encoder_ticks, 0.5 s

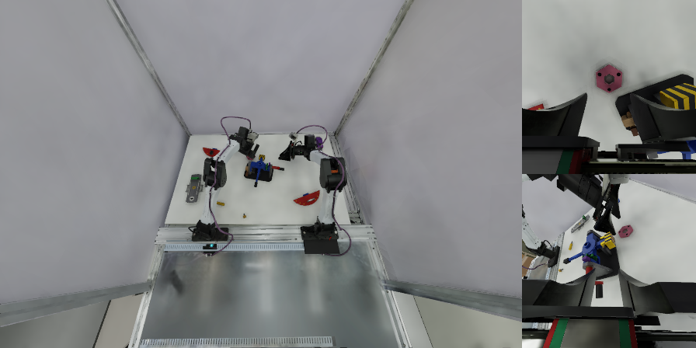R joints 4 123 81 2 -71 -7, 457 -114 123, 19 96 -20, 83 -27 -50, 45. L joints -20 140 124 -45 7 12, 524 102 57, 41 -28 -87, -55 -83 1, 86. Camera -146 2 970, 49 1 -87, -1 -100 -2
2092,3445,2975,2076,1244,1970,45,1824,3642,3458,1537,2126,2183,86

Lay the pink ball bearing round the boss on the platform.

2092,3445,2975,2076,1244,1970,44,1821,3700,3499,1551,2125,2178,87
